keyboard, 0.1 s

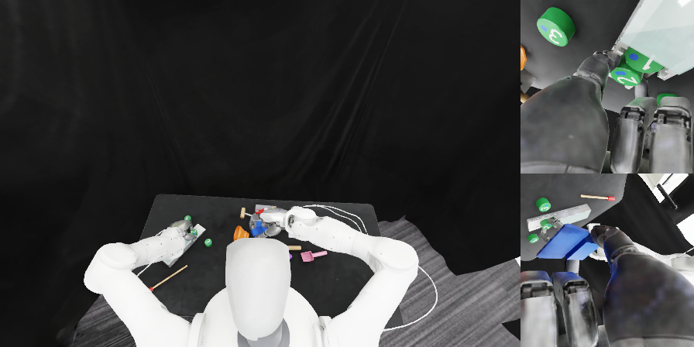R -19 980 503, -65 70 -29, 41 0 -91, 28, tips -34 -76 201, -33 -112 199, -19 -75 100, -1 -79 94, 18 -86 82. L -328 1184 601, 27 95 15, -54 2 84, 31, tips -45 75 198, -44 117 198, -27 76 99, -7 78 93, 13 87 85. Camera 1209, 0 77 64, 100 0 0

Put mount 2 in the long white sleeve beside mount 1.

R> x13 L> r1 z12 thumb -2 -4 1 index -1 3 1
